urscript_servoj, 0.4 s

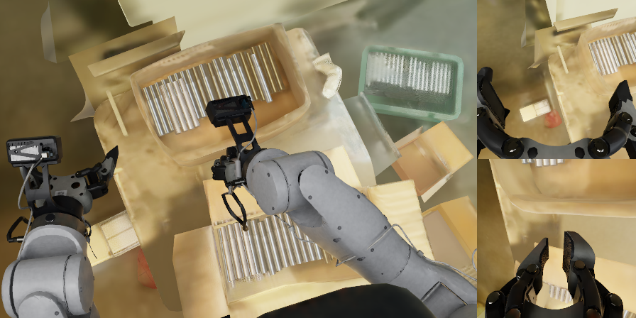R joints -68 -84 55 -105 -69 40 80, 398 8 127, 35 35 -87, 4 -93 -35, 17. L joints 89 -85 -93 -127 77 -7 -63, 457 233 245, 81 -15 -56, -16 -99 2, 121. Camera 227 28 1170, 16 -4 -99, -26 -97 0
servoj([-1.1937, -1.4642, 0.9634, -1.8259, -1.2043, 0.6968, 1.4024]) # right
rq_move(220) # right
servoj([1.5581, -1.4804, -1.6190, -2.2210, 1.3451, -0.1155, -1.1006]) # left
rq_move(0) # left

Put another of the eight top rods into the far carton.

servoj([-1.6104, -1.3028, 0.9581, -2.1994, -1.2072, 0.7612, 1.2585]) # right
rq_move(222) # right
